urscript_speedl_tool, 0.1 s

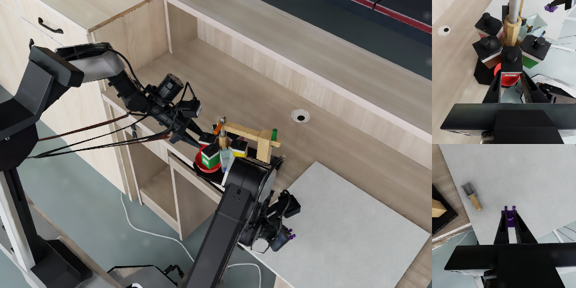R 184 1009 577, 66 70 28, 41 -2 -91, 12. L -44 943 837, 76 60 -23, -29 0 -96, 34. Camera 1073, 0 75 66, 100 0 0

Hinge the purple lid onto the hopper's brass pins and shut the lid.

speedl(in_tool([0.041, -0.098, -0.066, 0.39, -0.03, -0.46]), a=5) # right
rq_move(255) # right
speedl(in_tool([0.000, 0.000, 0.000, 0.00, 0.00, 0.00]), a=5) # left
rq_move(255) # left
